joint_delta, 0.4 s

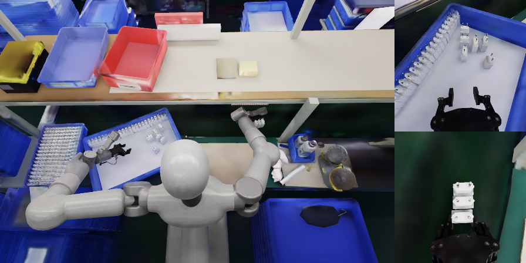R joints 64 26 -81 -43 133 -11 -74, 571 -407 17, 17 -55 -82, -96 -29 0, 36. L joints -24 111 64 -106 -75 -3 -29, 345 416 154, 57 -41 -71, -58 -81 0, 42. Camera -155 -43 1313, 46 2 -89, 0 -100 -2

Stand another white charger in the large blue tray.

R501519501464499491496464 L500500500500500500500501
